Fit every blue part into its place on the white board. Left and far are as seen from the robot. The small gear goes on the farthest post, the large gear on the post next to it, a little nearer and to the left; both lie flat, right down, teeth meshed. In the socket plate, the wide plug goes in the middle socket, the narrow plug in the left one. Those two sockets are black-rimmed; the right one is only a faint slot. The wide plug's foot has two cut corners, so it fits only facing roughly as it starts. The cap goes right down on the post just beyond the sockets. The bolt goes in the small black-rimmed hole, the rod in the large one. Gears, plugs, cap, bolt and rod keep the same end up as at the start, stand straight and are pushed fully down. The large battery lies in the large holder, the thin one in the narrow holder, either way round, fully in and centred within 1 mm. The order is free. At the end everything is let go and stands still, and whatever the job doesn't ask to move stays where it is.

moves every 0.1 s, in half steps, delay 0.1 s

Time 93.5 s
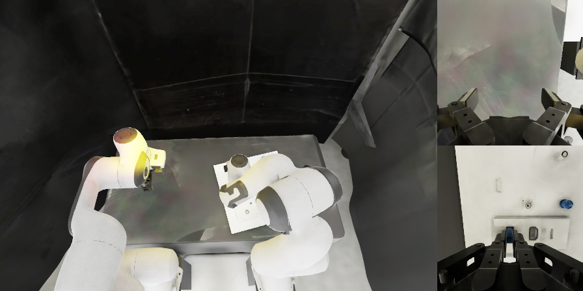C559 R517796359499600500597501525009e548644298 L427729347498600501503501400085e433648228

hold
R500506500
R500508500
R500510500
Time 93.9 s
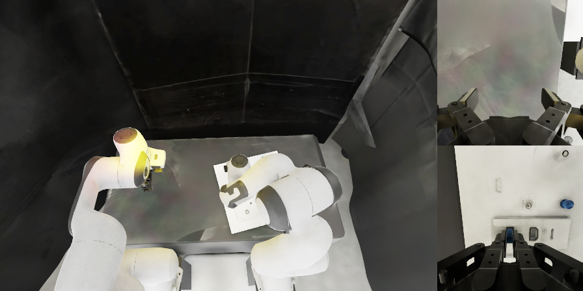C559 R517797359499600500597501525009e548644298 L427729347498600501503501400085e433648228

R500510500
R500510500
R500510500
R500510500
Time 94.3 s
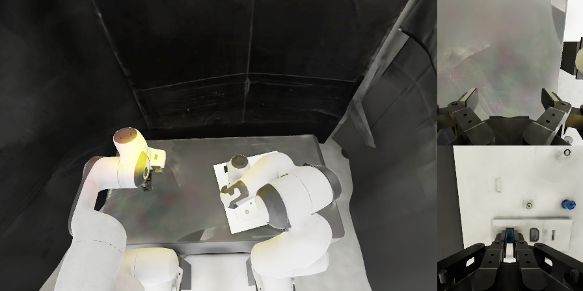C559 R517798359499600501597501525009e548644299 L427729347498600501503501400085e433648228

R500510500
R500510500
R500510500
R500510500
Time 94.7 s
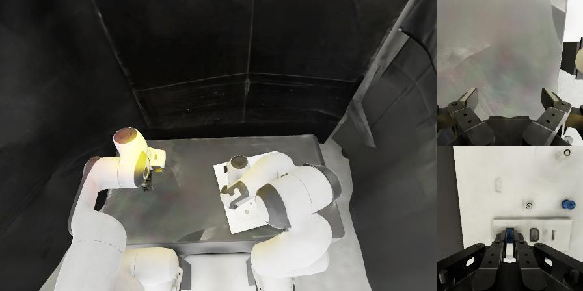C559 R517798359499600501597500525009e548644299 L427729347498600501503501400085e433648228

R500510500
R500510500
R500510500
R500504500498500500514
R500500500500500500514
R500500500500500500514
R500500500500500500506
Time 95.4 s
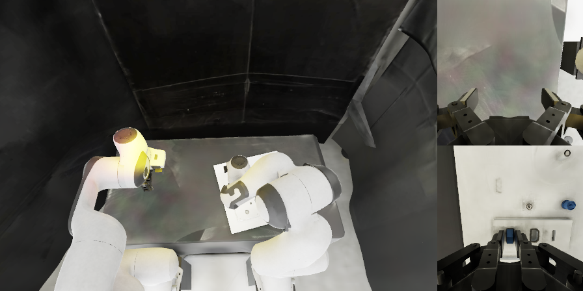C559 R516798359499600501597501525023e548644299 L427729347498600501503501400085e433648228

R502490498
R502480496
R504466497
R505452495
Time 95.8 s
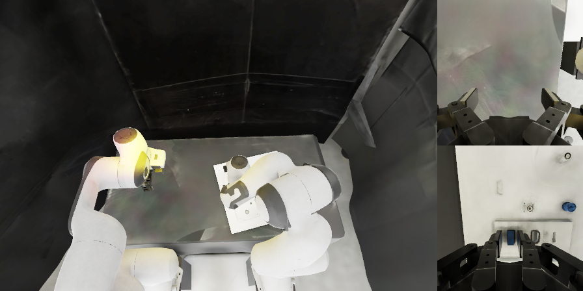C559 R516798360499600502597501525023e548644299 L427729347498600501503501400085e433648228

R509442495
R515434496
R542438517496498498508
R564448536494498497508
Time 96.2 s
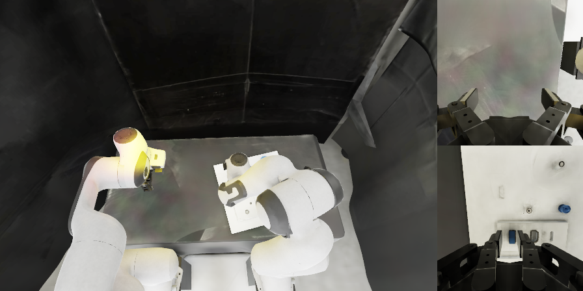C559 R516792362499600502597501524023e548643295 L427729347498600501503501400085e433648228

R588466557494498497507
R603482569494498499500
R593502561492496499500
R576522551492496499500
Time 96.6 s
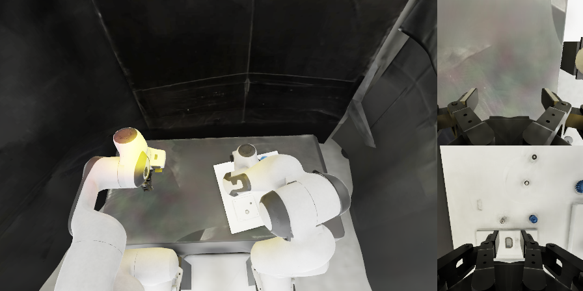C559 R528788372500600503597500523030e550642294 L427729347498600501503501400085e433648228

R547534530492494499500
R523538513492494501500
R510528503494494501500
R506514501496494502500
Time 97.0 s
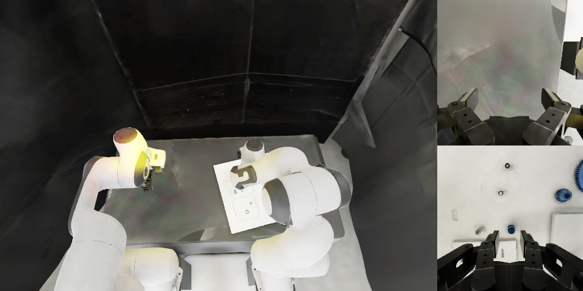C559 R533793375500600501597500523030e552644300 L427729347498600501503501400085e433648228

R508502501496494500500
R510496501
R512494501
R512494499
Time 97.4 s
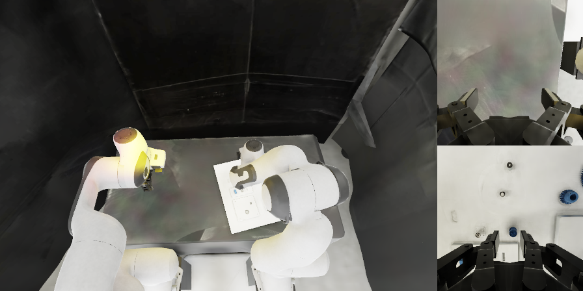C559 R532793376499600501597500524030e553645302 L427729347498600501503501400085e433648228

R512496497
R509496495
R504496497
R498496496
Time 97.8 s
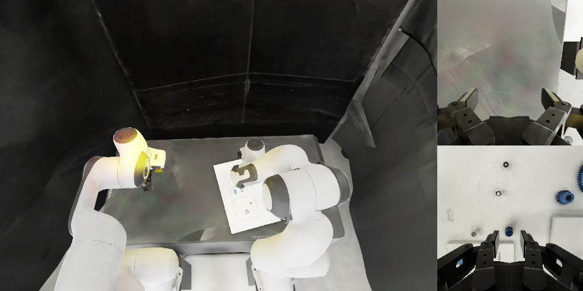C559 R534793376500600499597500525030e553645302 L427729347498600501503501400085e433648228

R496496498
R496496498
R498496498
hold
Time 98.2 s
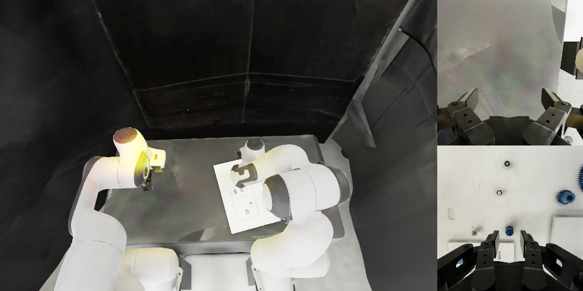C559 R534793376500600499597500526030e553645302 L427729347498600501503501400085e433648228

hold
hold
hold
hold
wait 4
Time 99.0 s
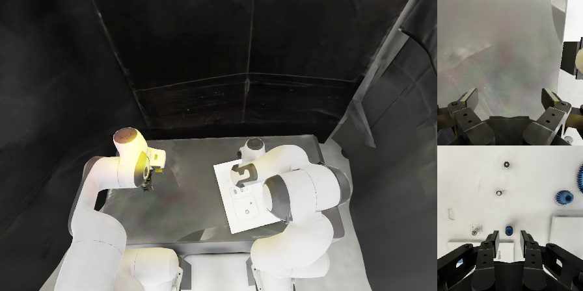C559 R534793376500600499597500526030e553645302 L427729347498600501503501400085e433648228

R498502496
R498502496
R498502496
R498510496
R498518498
R498518500
R498522502
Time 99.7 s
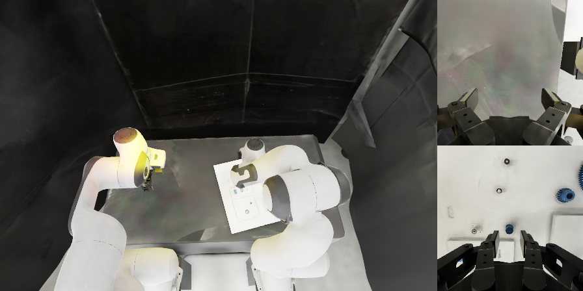C559 R534793375500600498597500526030e553645302 L427729347498600501503501400085e433648228

R497528506
R497532508
R497536510
R497538510
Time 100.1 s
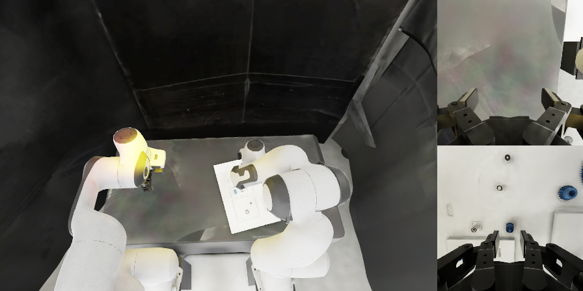C559 R534794374500600498597500526030e553645302 L427729347498600501503501400085e433648228

R499538510
R499532512
R501528512
R500522514
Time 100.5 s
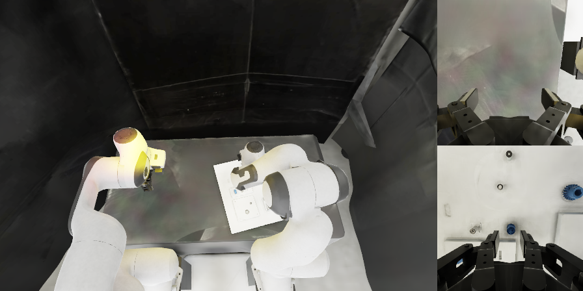C559 R534797374500600498596501526030e553646304 L427729347498600501503501400085e433648228

R500520514
R498518514
R498518514
R499518512
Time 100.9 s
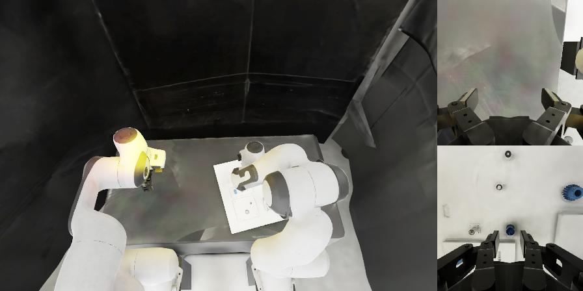C559 R534797374500600499597500526030e554646305 L427729347498600501503501400085e433648228

R497514510
R495508507
R493502507
R495498505
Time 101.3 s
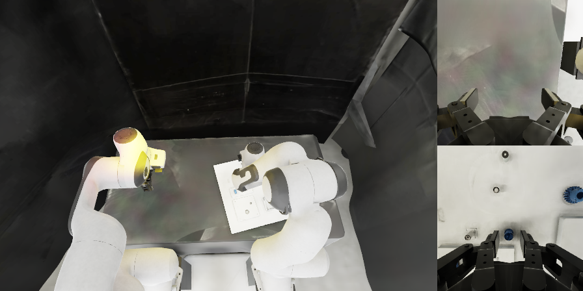C559 R534800375500600499597501525030e554647308 L427729347498600501503501400085e433648228

R498496502
R502496498
R504496497
R504496497
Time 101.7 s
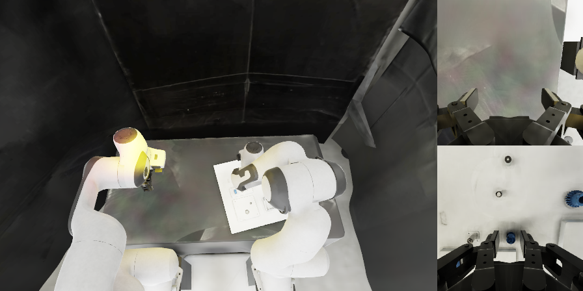C559 R533800376500600499597501525030e554648308 L427729347498600501503501400085e433648228

R502496496
R502496496
R502496496
R502496496
R502496496
R502496496
R502496496
R502496496
R502496496
R502496496
R500498496500500500470
R500500498500500500470
R498502498500500500470
R498502500500500502485
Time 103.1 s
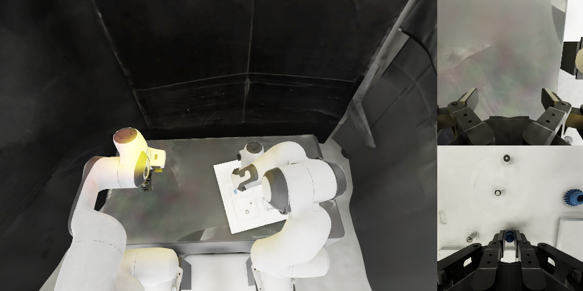C559 R534799375500600499597500525012e554647308 L427729347498600501503501400085e433648228

R498492500500500502489
R498480500500500502489
R496464500500500502489
R494450499
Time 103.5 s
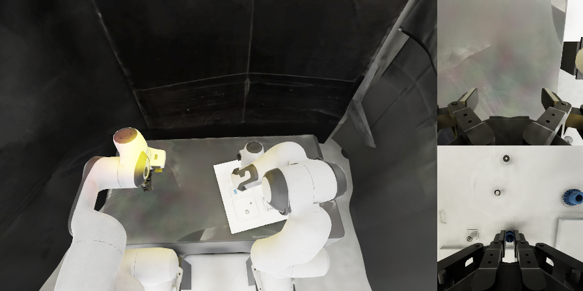C559 R534798376501600499597500526012e553647306 L427729347498600501503501400085e433648228

R469450490
R450456484
R438468479
R450482482
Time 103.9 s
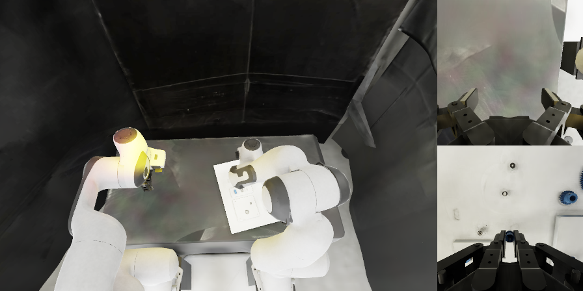C559 R530791375501600500596499527012e552644300 L427729347498600501503501400085e433648228

R456498485
R457508487500506504490
R457512487500506504490
R457514489500504504490
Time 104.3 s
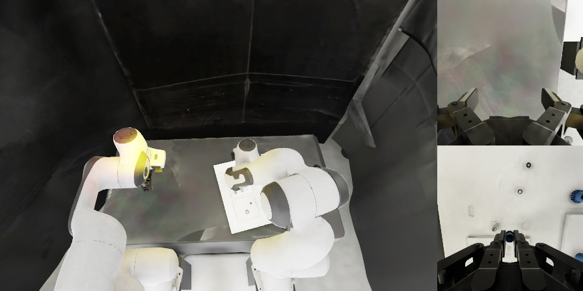C559 R526790373501600500596499526012e551643298 L427729347498600501503501400085e433648228

R459514493
R466514498
R474520501
R477526503
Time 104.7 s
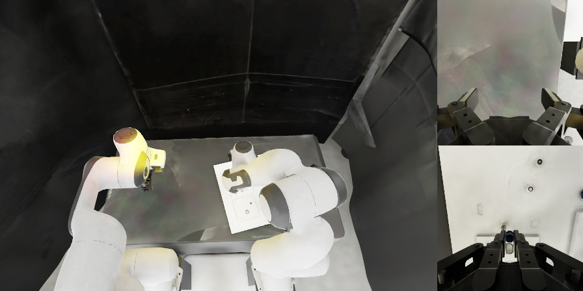C559 R523790371501600499596499526012e550644298 L427729347498600501503501400085e433648228

R481532504
R481532506
R481530506
R481526508
